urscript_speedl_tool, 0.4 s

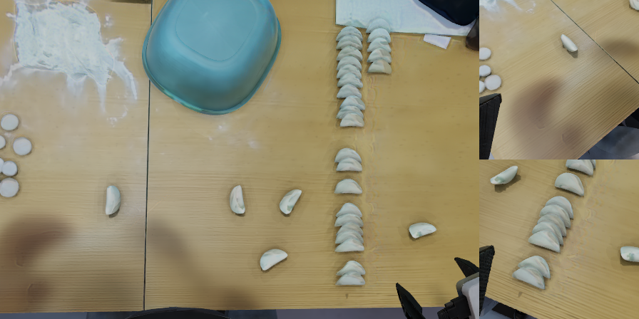R 315 681 -28, -28 69 67, 93 2 36, 82. L -246 628 -77, 53 54 65, 79 -3 -61, 82. Camera 865, 10 98 17, 99 -10 0

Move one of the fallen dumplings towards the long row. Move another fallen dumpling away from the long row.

speedl(in_tool([-0.007, 0.003, -0.009, -0.01, -0.02, 0.00]), a=5) # right
rq_move(0) # right
speedl(in_tool([0.003, 0.011, -0.023, -0.02, -0.02, 0.03]), a=5) # left
rq_move(0) # left
